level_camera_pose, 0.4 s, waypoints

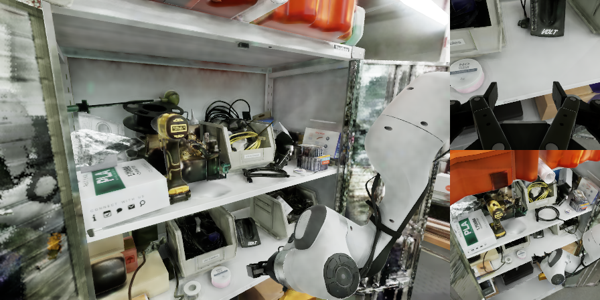R 112 490 585, -26 59 77, 95 1 31, 69. Camera 572, 0 21 98, 100 0 0
R528622396474559577595501531069

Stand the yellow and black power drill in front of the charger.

R514583381466552578592500539070
